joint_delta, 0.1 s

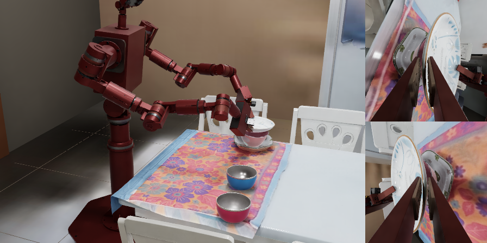R joints 157 -95 -72 -38 24 76 9, 685 -132 139, 40 62 -68, -15 -69 -71, 7. L joints 22 96 -41 -46 -58 49 -54, 681 63 133, 43 -63 -64, 17 -64 75, 8. Base. Head -31 53. Camera 736 -2043 863, -18 92 -34, 98 19 0

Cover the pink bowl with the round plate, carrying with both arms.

R506502502535502473484493 L499508497534486481530492 B500500501 E500500
